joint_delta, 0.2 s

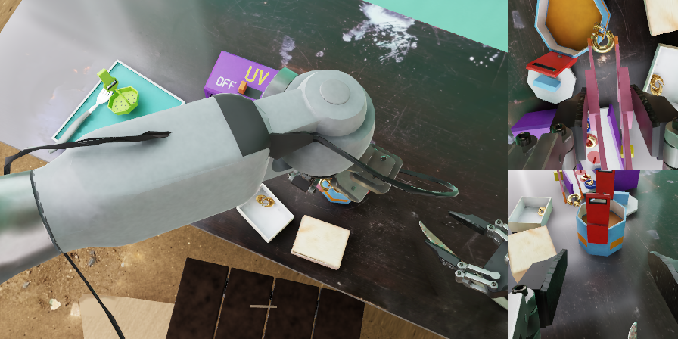R joints -5 22 -40 83 60 -6 -49, 564 -204 149, 39 79 -47, 89 -45 0, 60. L joints -43 -75 80 -70 -26 34 67, 600 6 160, 19 -2 -98, -94 28 -18, 30. Camera 368 34 863, 28 8 -96, 28 -96 0

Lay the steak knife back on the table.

L498549497461485549492470
